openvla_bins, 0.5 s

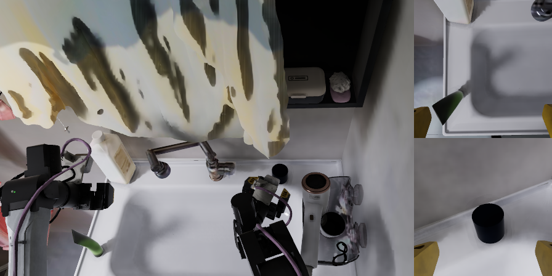R 189 146 1063, 47 -56 68, 88 36 -31, 79. L -299 146 893, 18 17 97, 98 -2 -18, 94. Camera 1035, -16 -60 -79

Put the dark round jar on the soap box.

135 132 148 120 137 121 216 128 128 128 128 128 128 255
